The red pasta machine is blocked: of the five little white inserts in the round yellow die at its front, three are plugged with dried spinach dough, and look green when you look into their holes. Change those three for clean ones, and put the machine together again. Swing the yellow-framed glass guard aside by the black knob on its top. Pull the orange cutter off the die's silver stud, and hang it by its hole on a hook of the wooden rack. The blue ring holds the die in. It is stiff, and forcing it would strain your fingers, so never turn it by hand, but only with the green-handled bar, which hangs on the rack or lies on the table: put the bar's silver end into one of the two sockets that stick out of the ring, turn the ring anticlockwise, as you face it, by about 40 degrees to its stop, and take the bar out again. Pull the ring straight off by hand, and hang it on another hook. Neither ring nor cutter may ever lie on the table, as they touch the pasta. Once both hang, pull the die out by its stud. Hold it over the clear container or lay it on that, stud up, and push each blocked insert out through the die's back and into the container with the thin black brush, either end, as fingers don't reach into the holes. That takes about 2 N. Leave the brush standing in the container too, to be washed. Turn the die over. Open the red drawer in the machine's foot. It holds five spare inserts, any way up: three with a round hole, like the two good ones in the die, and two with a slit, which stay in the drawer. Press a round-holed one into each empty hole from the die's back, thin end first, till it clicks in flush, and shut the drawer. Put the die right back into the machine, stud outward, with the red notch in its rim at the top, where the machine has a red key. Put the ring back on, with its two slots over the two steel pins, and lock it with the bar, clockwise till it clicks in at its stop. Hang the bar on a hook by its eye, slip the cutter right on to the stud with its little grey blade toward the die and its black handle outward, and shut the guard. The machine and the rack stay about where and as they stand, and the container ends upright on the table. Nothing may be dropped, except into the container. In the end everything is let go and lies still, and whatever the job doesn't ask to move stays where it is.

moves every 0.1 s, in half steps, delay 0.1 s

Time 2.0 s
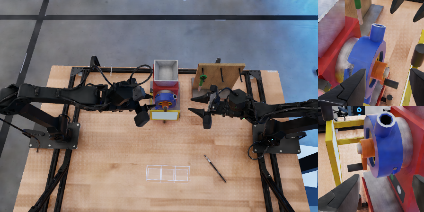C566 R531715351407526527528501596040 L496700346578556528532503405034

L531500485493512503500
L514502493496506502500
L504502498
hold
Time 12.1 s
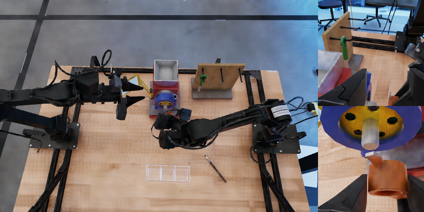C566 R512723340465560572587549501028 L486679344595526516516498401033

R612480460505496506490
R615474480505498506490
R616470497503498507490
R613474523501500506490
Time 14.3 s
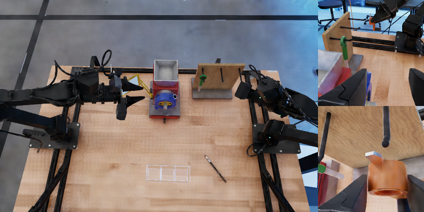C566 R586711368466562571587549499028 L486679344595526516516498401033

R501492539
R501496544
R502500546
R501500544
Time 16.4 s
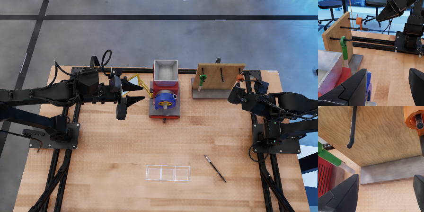C566 R577706360474558577591541499041 L486679344595526516516498401033

R407536505518510454500
R415556530507512454500
R428552557502510463500
R435538562503502474500
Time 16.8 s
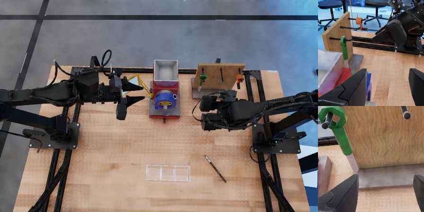C566 R559714362498554584599510496041 L486679344595526516516498401033

R448512558507498488500
R454492548513494494500
R469482533511494499500
R481482520509496500500
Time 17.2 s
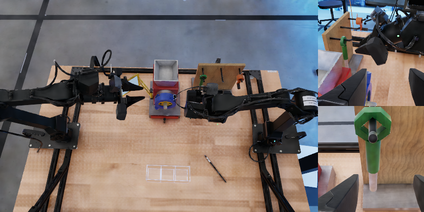C566 R549716372501549587600500498041 L486679344595526516516498401033

R491490509
R497496504
hold
hold
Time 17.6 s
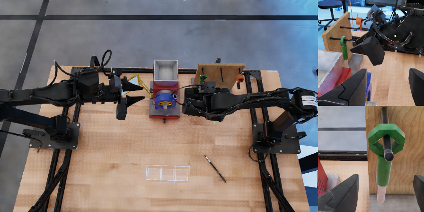C566 R547715374500547588600500500041 L486679344595526516516498401033

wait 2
R500510518500500500492
R500520533500498500492
R499524540497496499495
R499522540
R499518531
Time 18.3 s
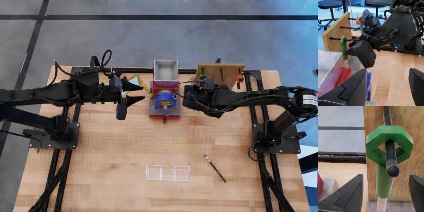C566 R547719380499548588600500501034 L486679344595526516516498401033

R499512521
R500506509
R499504503
hold
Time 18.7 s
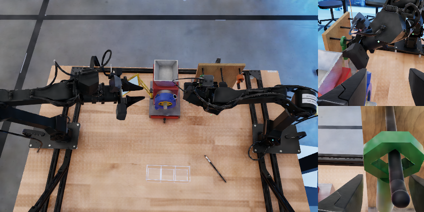C566 R547721384499548588600500501034 L486679344595526516516498401033

hold
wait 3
R500500500500498500465
R500498500500498500465
R500500500500500500479
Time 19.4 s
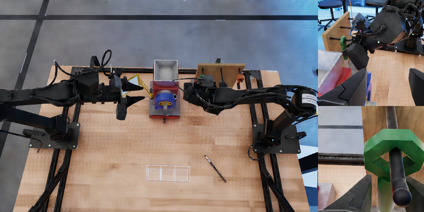C566 R547721384498548588600500502018 L486679344595526516516498401033

R500500500500500500486
R500498500500500500486
R500500500500500500486
R498492487
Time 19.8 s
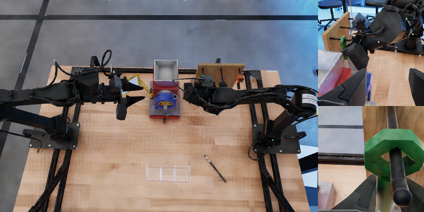C566 R547721384499548588600500502015 L486679344595526516516498401033

R499486476
R501488460
R501492451
R498490441
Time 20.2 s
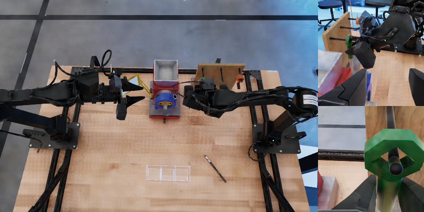C566 R547719378498548588600500502015 L486679344595526516516498401033

R495486438502500504490
R475462443511480514490
R454440451519458526490
R455426471525442528490
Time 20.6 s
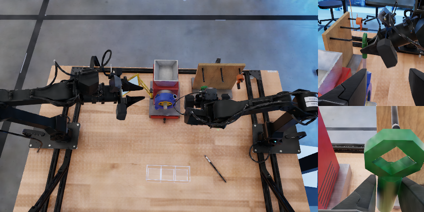C566 R544714366487544589599507511015 L486679344595526516516498401033

R466424485526438527490
R476422492532440529490
R476418492533442535490
R476428487529446533490
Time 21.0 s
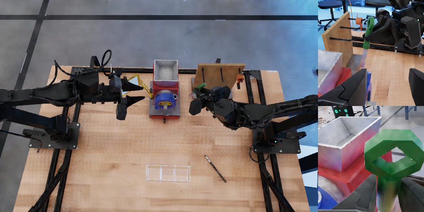C566 R536699363444520580583519553015 L486679344595526516516498401033

R473436482524446531490
R471460476512452525490
R470480479504458518490
R477492484498472510490
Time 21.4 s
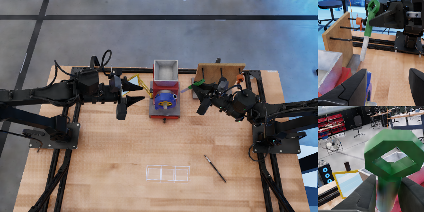C566 R530688359418498557554525580015 L486679344595526516516498401033

R484498490498482505490
R493502495498490501490
hold
hold
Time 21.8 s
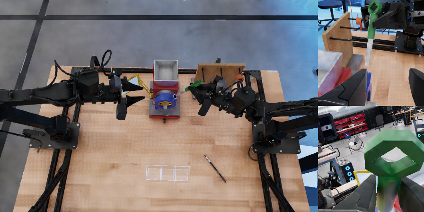C566 R527688358411496546543528586015 L486679344595526516516498401033

hold
hold
R496502502
R494504501
R491504500
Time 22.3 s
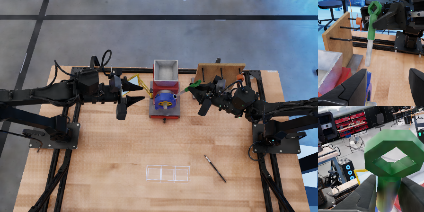C566 R527688358411496546543529586015 L486679344595526516516498401033

R491506500500498500490
R495504498
R496506502
R496510500
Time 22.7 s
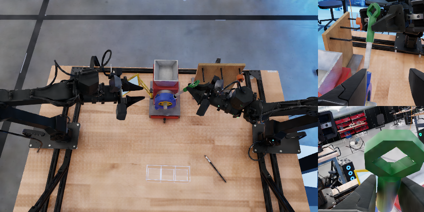C566 R526689358411496546543529586015 L486679344595526516516498401033

R493512499
R493510499
R496506500
R497504499
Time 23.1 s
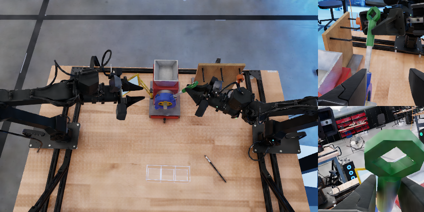C566 R525691358411496545542529586015 L486679344595526516516498401033

R496508500
R494512501
R493514499
R496512500
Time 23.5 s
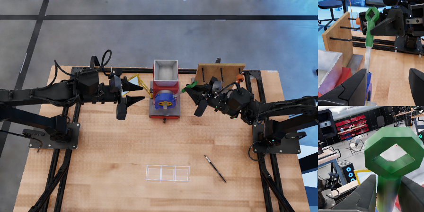C566 R524691358411495546543529586015 L486679344595526516516498401033

R496508500
R495508498
R494510501
R496510500
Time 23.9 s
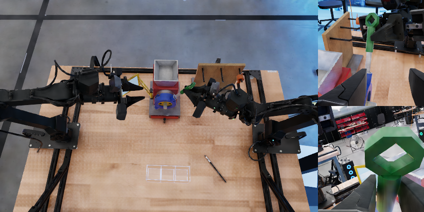C566 R523693358411496545542529586015 L486679344595526516516498401033

R498506501
hold
hold
hold
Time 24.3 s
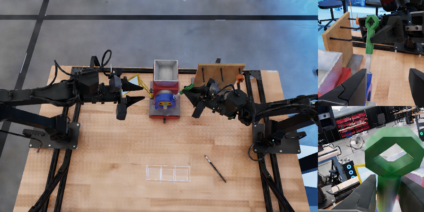C566 R523694358411496545542529586015 L486679344595526516516498401033

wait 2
R487494500500500487490
R475486499499500474490
R464480499499500465490
R462484500499500465490
R462484500499500465490
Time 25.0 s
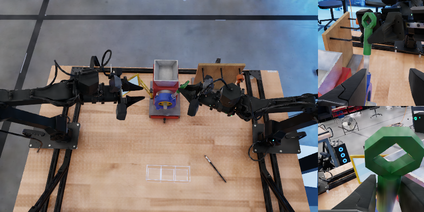C566 R518692358412512546548521585015 L486679344595526516516498401033

R462488498499500465490
R462490500499500465490
R460494499499498465490
R460496499500498467490
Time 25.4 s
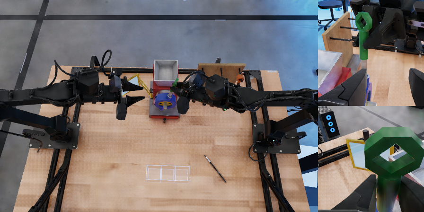C566 R510690358418534546551510585015 L486679344595526516516498401033

R461496501500500467490
R462500500500500467490
R462500498500500467490
R471502499500500473490
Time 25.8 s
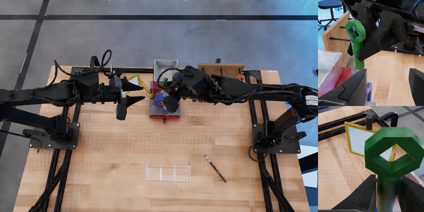C566 R502690358428552545552498586015 L486679344595526516516498401033

R478500500500500482490
R489498501500500491490
hold
hold
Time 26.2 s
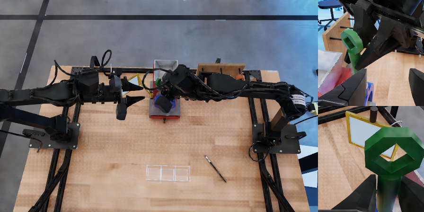C566 R499690358434561545551492586015 L486679344595526516516498401033

hold
hold
R509486500500500509490
R516472501501500515490
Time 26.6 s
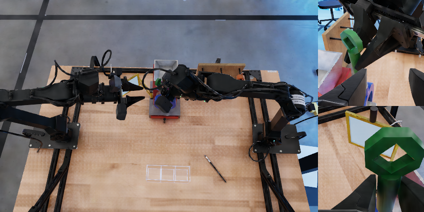C566 R499690358434560545551492586015 L486679344595526516516498401033

R519456502502504514490
R517446503503508510490
R549458505506532504490
R579474507510556502490
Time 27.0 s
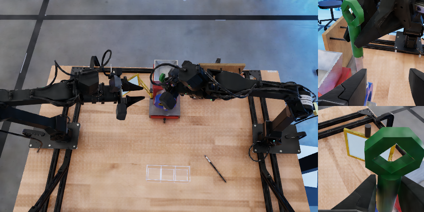C566 R503682358431554549555495583015 L486679344595526516517498401033

R597518502508568498490
R598554497503570496490
R591584496498564496490
R582592500499558498490
